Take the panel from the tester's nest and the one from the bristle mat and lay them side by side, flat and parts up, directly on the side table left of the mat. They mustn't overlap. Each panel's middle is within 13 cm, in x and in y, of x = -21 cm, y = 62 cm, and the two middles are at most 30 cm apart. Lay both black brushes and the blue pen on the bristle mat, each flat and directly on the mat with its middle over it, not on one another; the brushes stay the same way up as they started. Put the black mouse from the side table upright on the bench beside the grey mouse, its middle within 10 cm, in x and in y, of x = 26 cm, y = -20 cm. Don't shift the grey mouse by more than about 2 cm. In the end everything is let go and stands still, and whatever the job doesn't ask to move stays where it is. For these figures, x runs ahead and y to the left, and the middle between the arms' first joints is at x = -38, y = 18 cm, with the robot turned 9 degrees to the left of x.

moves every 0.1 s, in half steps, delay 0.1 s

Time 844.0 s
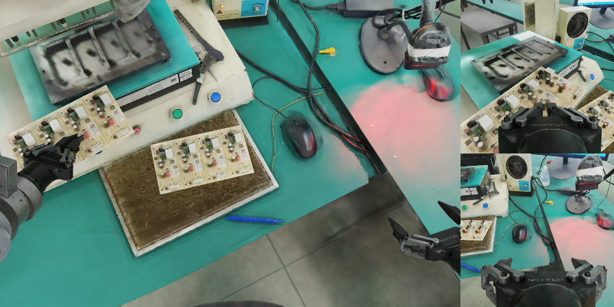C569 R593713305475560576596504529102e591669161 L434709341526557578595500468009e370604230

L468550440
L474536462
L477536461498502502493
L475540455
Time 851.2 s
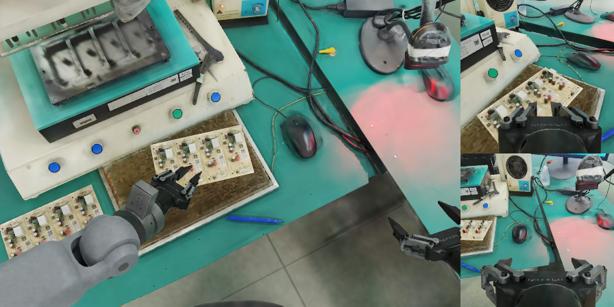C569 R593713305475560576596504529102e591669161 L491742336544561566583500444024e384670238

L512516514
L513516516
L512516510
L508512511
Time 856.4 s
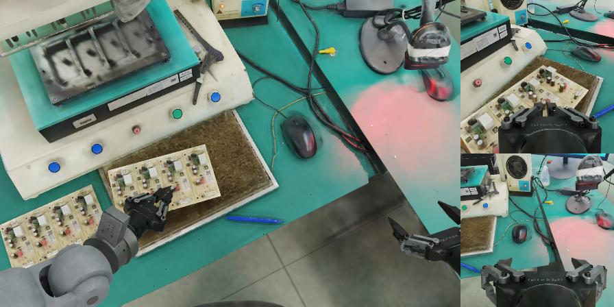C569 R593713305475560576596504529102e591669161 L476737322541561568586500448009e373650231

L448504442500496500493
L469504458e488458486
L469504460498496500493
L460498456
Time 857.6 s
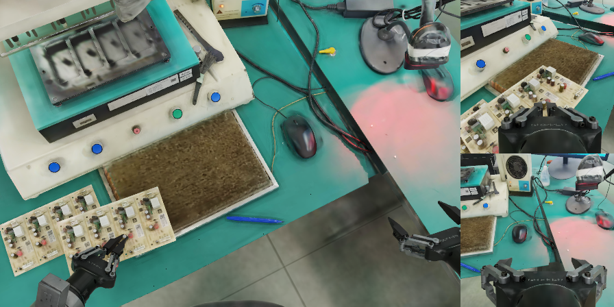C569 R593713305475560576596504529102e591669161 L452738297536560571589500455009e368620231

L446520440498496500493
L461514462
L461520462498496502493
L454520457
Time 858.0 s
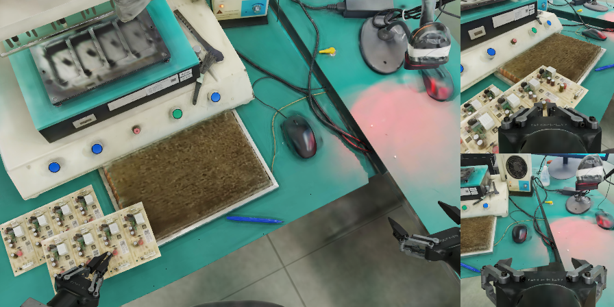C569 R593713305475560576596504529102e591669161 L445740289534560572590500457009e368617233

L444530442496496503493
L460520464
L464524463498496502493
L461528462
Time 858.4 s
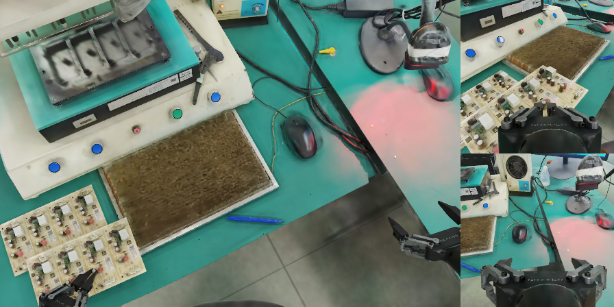C569 R593713305475560576596504529102e591669161 L435745280532561573592500460009e368617233

L460536454498496500493
L466528465
L480518479
L488522488
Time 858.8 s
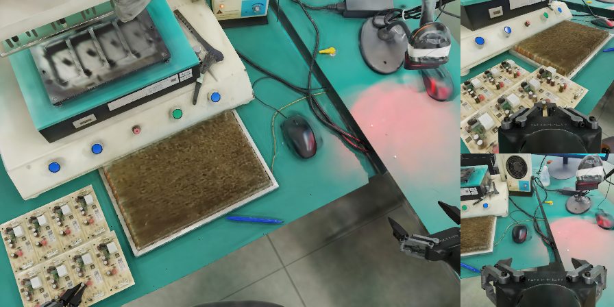C569 R593713305475560576596504529102e591669161 L430749274531561573592500461009e368620231

L495524493500498500493
L495526493
L495522497
L497518496
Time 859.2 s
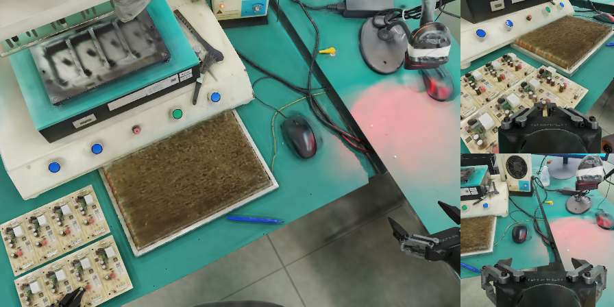C569 R593713305475560576596504529102e591669161 L429753273530561573593500462009e368623230

L498514498
L497514496
L497512496
L497514496
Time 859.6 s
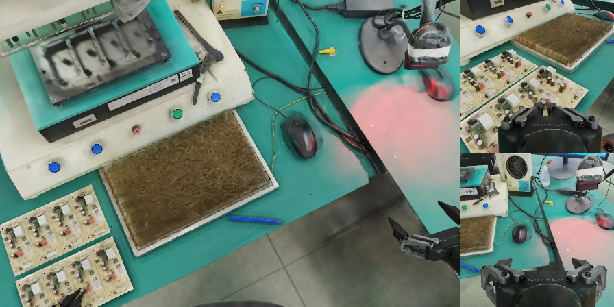C569 R593713305475560576596504529102e591669161 L429755273530561573593500462009e368625229

L498512498
L500506500500498500517
L500502500500498500517
L502502498500500500514
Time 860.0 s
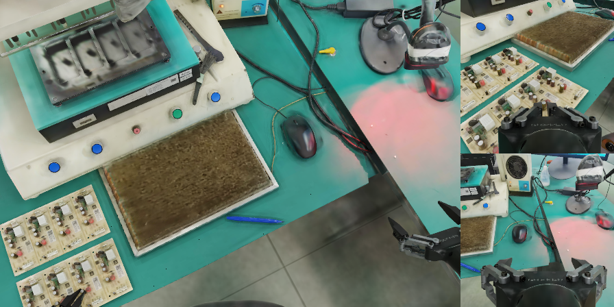C569 R593713305475560576596504529102e591669161 L429756273529561574593500463020e368626228

L502502498500500500505
L500504498
hold
hold
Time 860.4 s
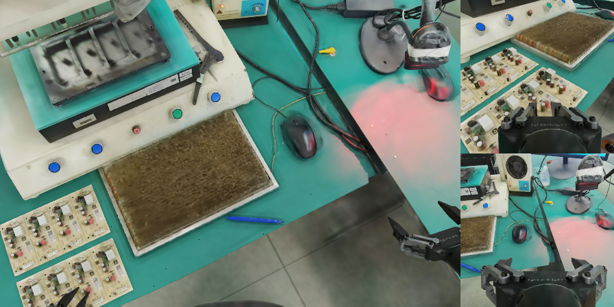C569 R593713305475560576596504529102e591669161 L429757273530561574593500463024e368626229

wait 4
L499474496
L499448492
L513448518
L531462544498498500500
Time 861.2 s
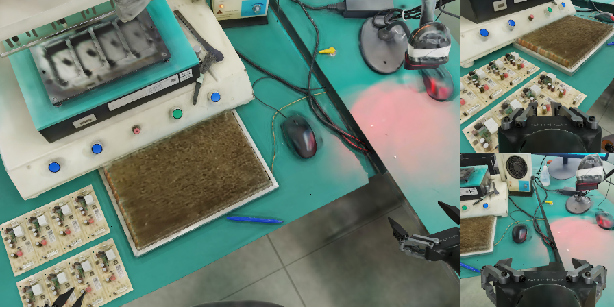C569 R593713305475560576596504529102e591669161 L428751273529562573593500463024e368621231

L540462562
L529472540500500498500
L527482542498500500500
L529490554496498503500
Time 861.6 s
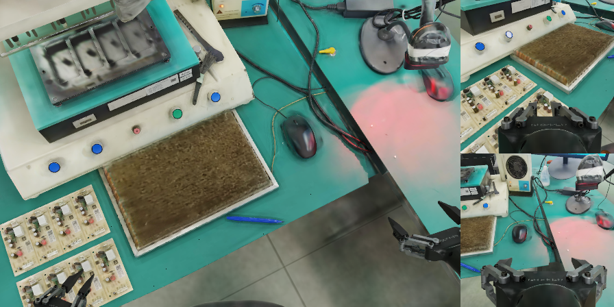C569 R593713305475560576596504529102e591669161 L434747282527564572593500464024e368618232

L542480570
L532486547
L532486547500498498500
L533490555
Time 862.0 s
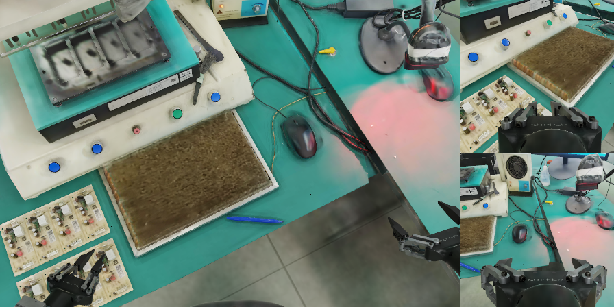C569 R593713305475560576596504529102e591669161 L439745292526565572594500466024e368620232

L544482570500498498500
L530488548
L530484550502498500500
L533490555498496500500
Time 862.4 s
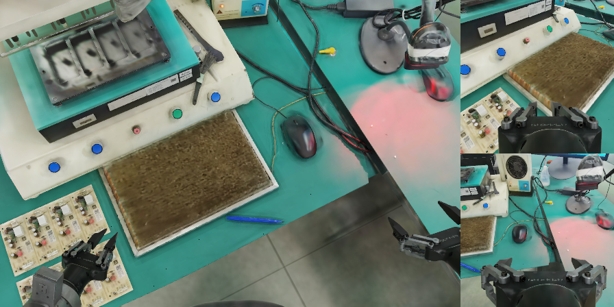C569 R593713305475560576596504529102e591669161 L446743303525565571594500467024e368625230

L542482570
L528486550
L526488548500498500500
L531490556
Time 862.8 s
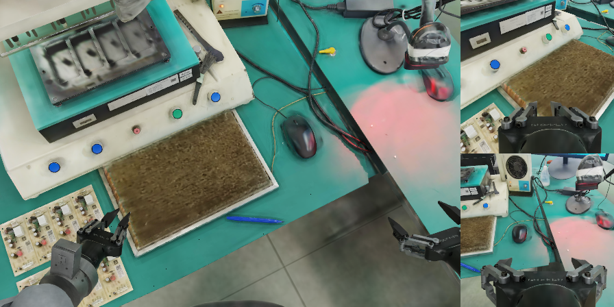C569 R593713305475560576596504529102e591669161 L453741315524567571595499469024e370636228

L538482573502498500500e516578487
L522488551e514560488
L520492547500496502500
L527494554496496503500
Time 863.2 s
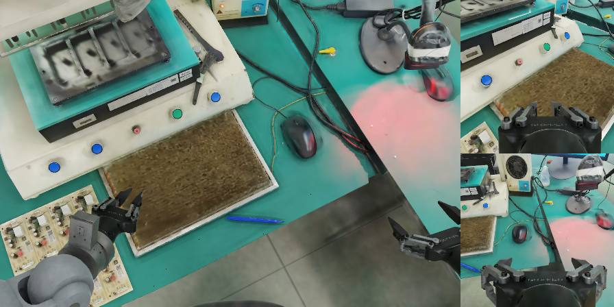C569 R593713305475560576596504529102e591669161 L458740324522567571595500470024e372647227

L538484569
L520486551
L520490549500496500500
L525492557
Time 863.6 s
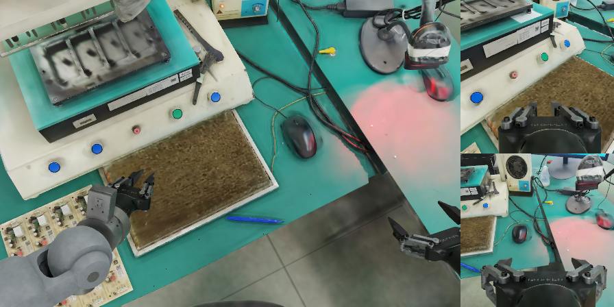C569 R593713305475560576596504529102e591669161 L465738336521568570596499472024e379661231

L536486569500496500500
L518492550
L522492549
L525494557498498502500
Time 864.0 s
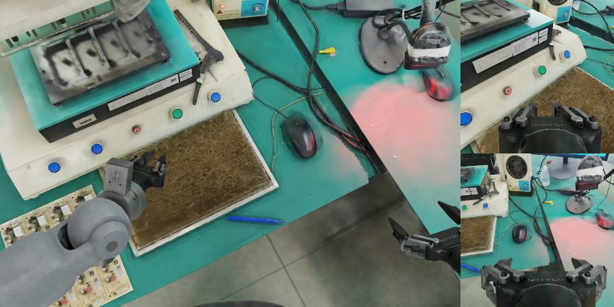C569 R593713305475560576596504529102e591669161 L470736345520568570596499473024e385671237

L533488568498496502500
L522492549e522510559
L522494547498498500500e516498564
L521494557498498502500
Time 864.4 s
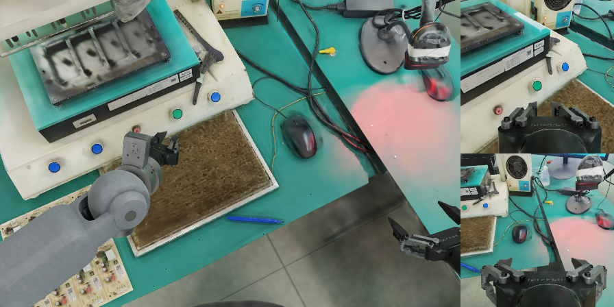C569 R593713305475560576596504529102e591669161 L477734358518570569597499475024e393678249

L531490568498496502500
L522496545
L520498547e517490558
L521502553498496502500e519482568
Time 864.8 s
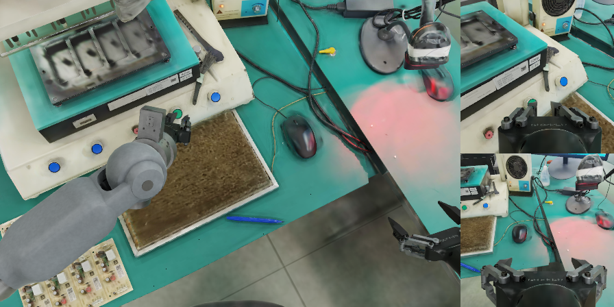C569 R593713305475560576596504529102e591669161 L483734366517571568597499476024e399679258

L522496559
L520500547
L508504527
L504508522e500474536
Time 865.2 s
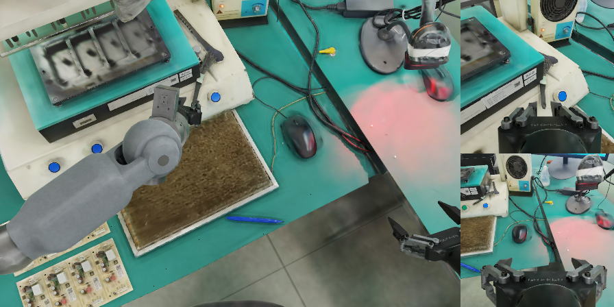C569 R593713305475560576596504529102e591669161 L488733376516571569597499478024e403677269

L503516520498498500500e494466539
L496512523
L497514517
L504510513
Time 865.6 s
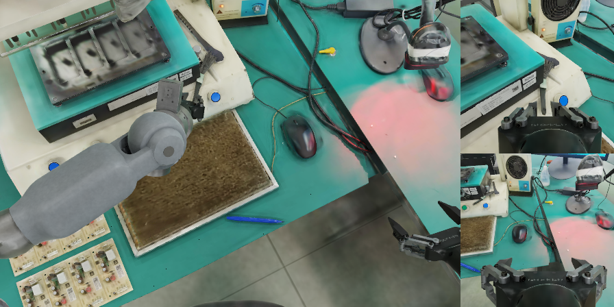C569 R593713305475560576596504529102e591669161 L488736379515571568598500479024e403674273

L502506512e498476525
L500504512e494470527
L494504513
L495508509
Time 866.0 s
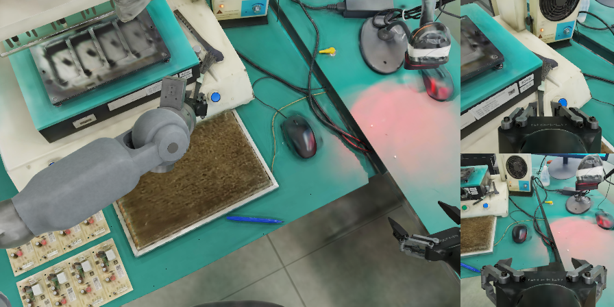C569 R593713305475560576596504529102e591669161 L489737381515571568598500479024e404671277

L499508508
L503502506e500484514
Le496484513
L494498503
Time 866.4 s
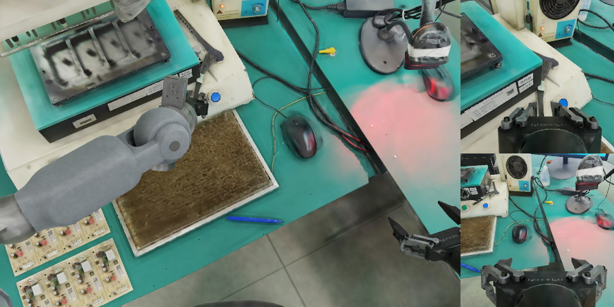C569 R593713305475560576596504529102e591669161 L490738382516571568598499478024e404670278

L492500501
L492500501
L496500501
hold
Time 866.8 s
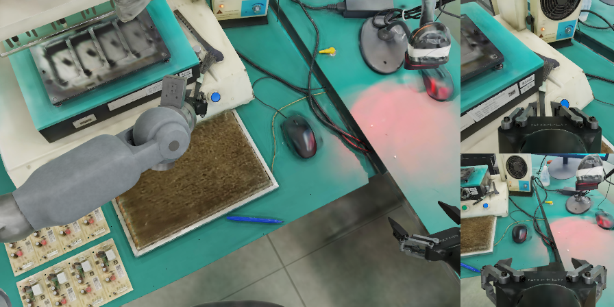C569 R593713305475560576596504529102e591669161 L489738382515571568598500479024e404669279

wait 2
L499508504
L499518508
L502524510
L506524509
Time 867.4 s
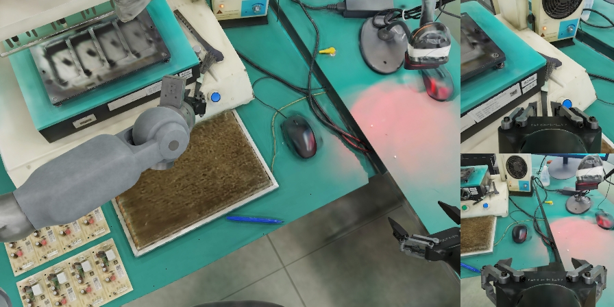C569 R593713305475560576596504529102e591669161 L488740383515571569598500479024e404669279

L503516504498500500476e504492512
L502508500498500500476e502490510
L500498502500500500485
L498500502500500500490
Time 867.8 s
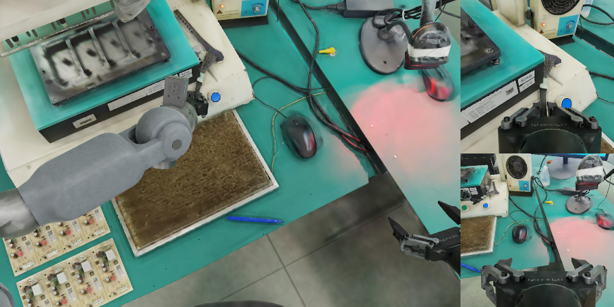C569 R593713305475560576596504529102e591669161 L489742384515572568598500479011e405669280

L498500502500500500490
L498500502500500500490
L503486495
L508470489
L518454483
L523448478
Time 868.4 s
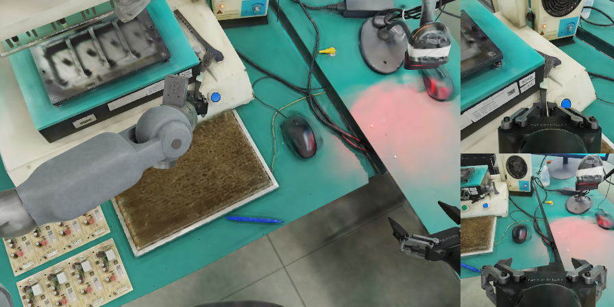C569 R593713305475560576596504529102e591669161 L490737381514572568598500479011e404668280

L516466485
L509484494e497488507
Le499490506
hold
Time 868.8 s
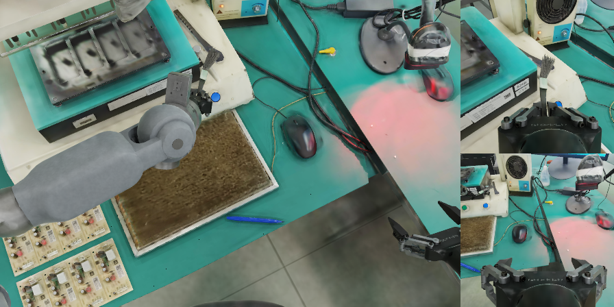C569 R593713305475560576596504529102e591669161 L491733381515572568598500479011e404667281

L504500497
L504500497
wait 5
L514496484
L525492466
L511494443
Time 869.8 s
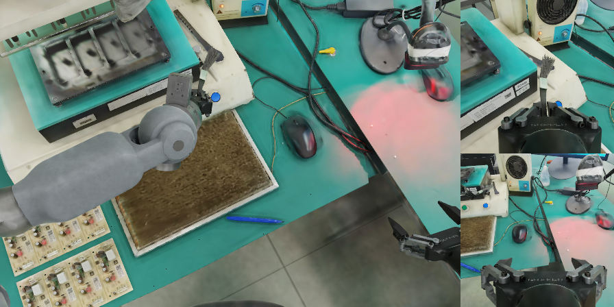C569 R593713305475560576596504529102e591669161 L493733378514572568598500479011e402666280

L487496433500506500490
L470500440
L470498442500504500490
L464498441500506498490
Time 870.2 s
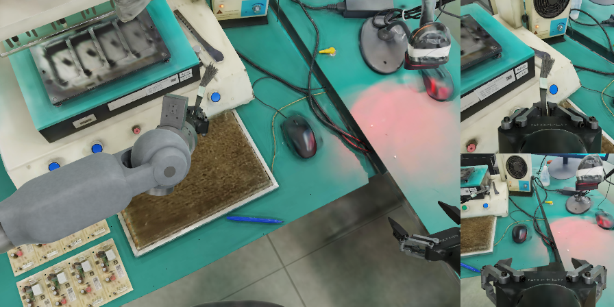C569 R593713305475560576596504529102e591669161 L488732365516572568597500476011e394664272

L458500442
L458502442500504500490
L462502439500506500490
L458504440
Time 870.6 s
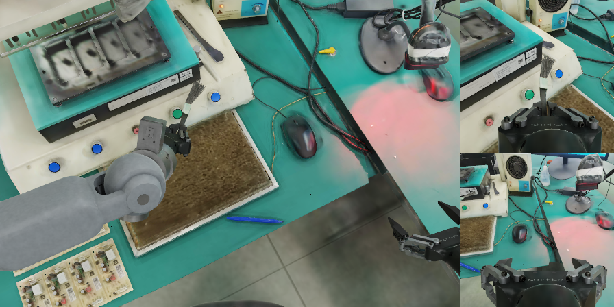C569 R593713305475560576596504529102e591669161 L478732353518571568597500474011e385658263

L458508442500506500490
L458512440500506500490
L456516442498504500490
L463522445498504500490
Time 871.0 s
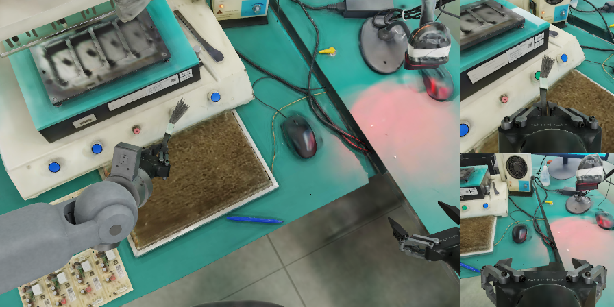C569 R593713305475560576596504529102e591669161 L470734343520571567596500471011e377650253

L461530448500506500490
L461536448
L462544453498504500490
L471546460
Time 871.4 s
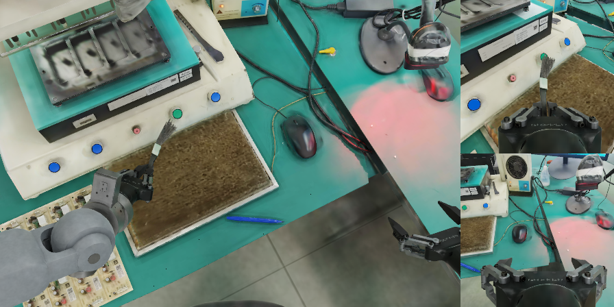C569 R593713305475560576596504529102e591669161 L463741333523571567595500467011e374645246

L471544468e494496475
L475536474498502500490e496500478
L484520486
L487520496
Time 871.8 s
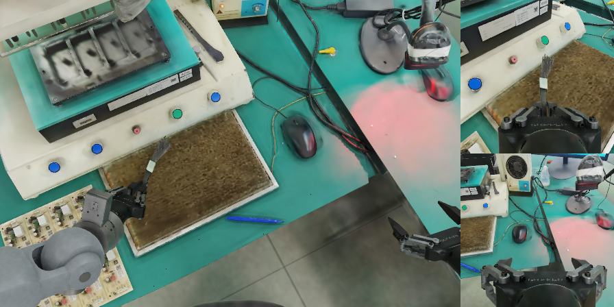C569 R593713305475560576596504529102e591669161 L459747329524572566594500467011e373645243

L496522501
L498526498
L500520498
L500516498
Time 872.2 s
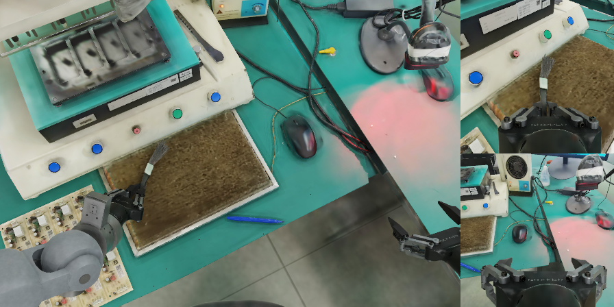C569 R593713305475560576596504529102e591669161 L459750329523572566594500467011e373646243

L500516498
L499514496
L500514498
L502514498
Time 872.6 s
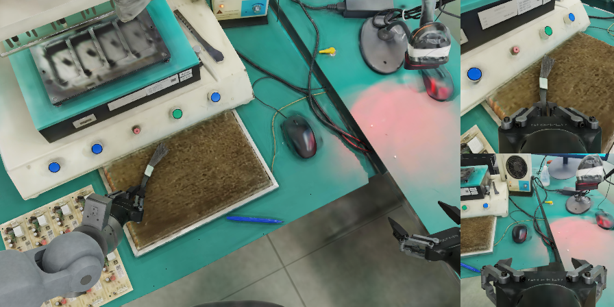C569 R593713305475560576596504529102e591669161 L459753329523572566594500467011e374647243

L502510498
L500506498500502500514
L500504498500502500513
L500504498500500502511
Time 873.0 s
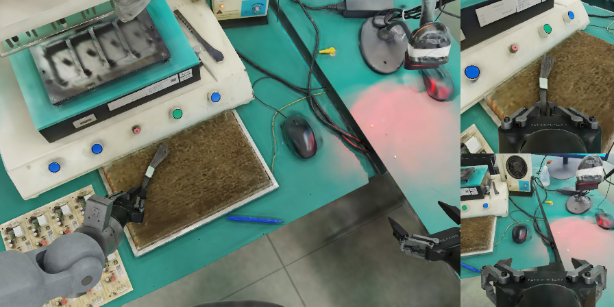C569 R593713305475560576596504529102e591669161 L459754329524571566594500466020e374648243

hold
hold
hold
hold
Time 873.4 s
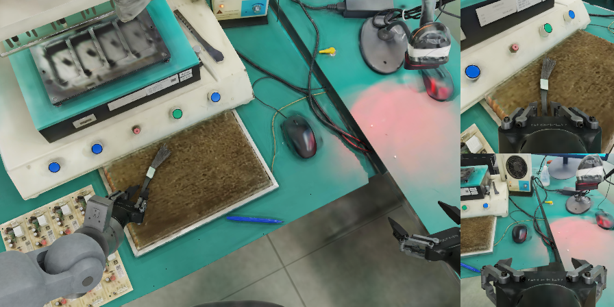C569 R592713305474560575595503530102e593668162 L459754328523572566594500466023e373646242

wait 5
R480512501500490498494 L497478496
R460522502500480498494 L497456492
R446530503498474498486 L480440489
R446532505497472496489e571484523 L467438483
R450528506497476496493e569484525 L463448484
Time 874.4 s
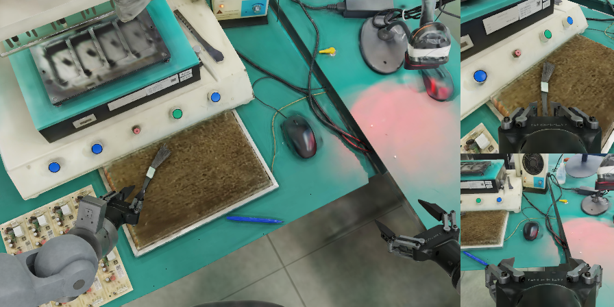C569 R583717306464561571590502544089e599668164 L455745326523572566594501466023e371639239

R452530502497476496489 L461452484
R450530502497476496491 L452454479
R452528504498476498493 L444456479
R450528504500474498489 L446460478
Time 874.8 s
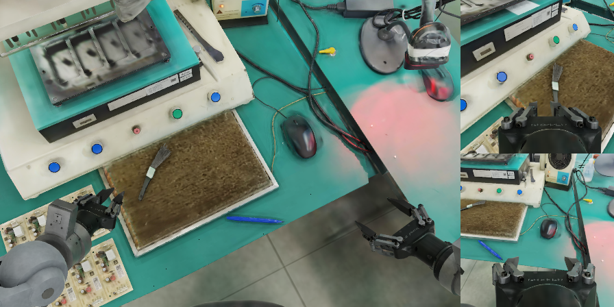C569 R572723307454563562580501560078e612667172 L444735321523572566594500466023e369622231

R450530504499474496491 L444460477
R450530504497476496493e555500550 L444462477
R444530505497472496489e559502561 L446470476
R438536504499468496491 L448474478
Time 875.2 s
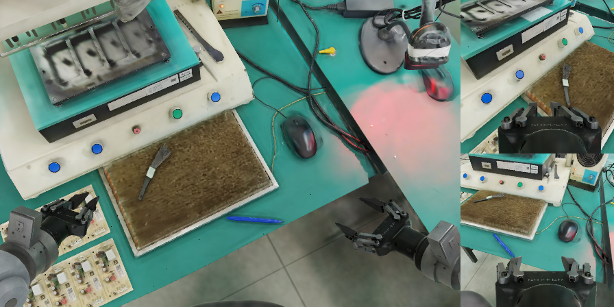C569 R563729307446565553570500572068e619668180 L435729317524571566594500466023e369609226

R454526503499476496493 L461484484
R454528503497478496489 L481494493e506472501
R444532505497472496491 L496498499e501488508
R456526505500476498493 L496498503
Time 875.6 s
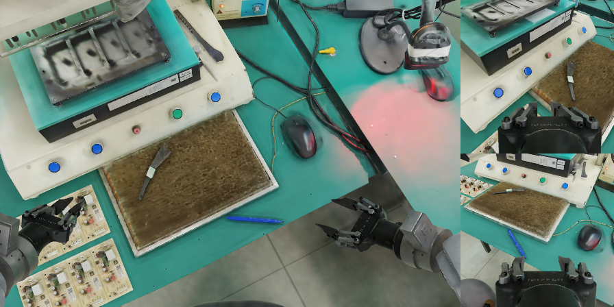C569 R552735308438567541555499583055e626671193 L431728314524572566594500466023e370602223

R457526507499476496489 L494498503
R446534505497472496491 L494498503
R456526505500478498494 L496498503
R457528507499478496489
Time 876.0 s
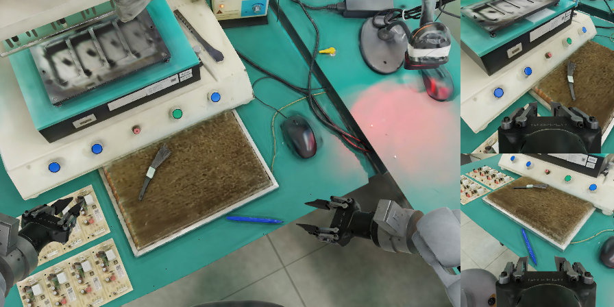C569 R543740309434568530540499591045e629676206 L430727315523572566594500466023e370602224

R446534505497472494490
R453526508500478498493
R455526509500480498490
R454532503497478496491
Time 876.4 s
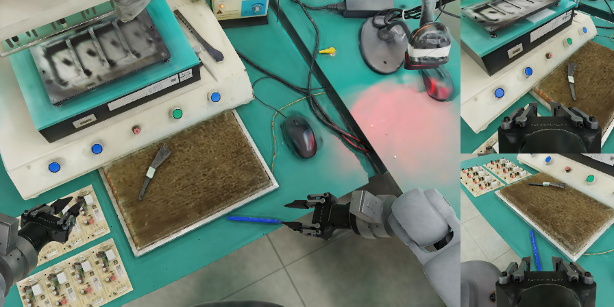C569 R532747309432571516522499597032e627682219 L430727315523572566594500466023e370602224

R455526507500480498494
R468520505500486500500
R476520504500492500500
R480520503500494498500
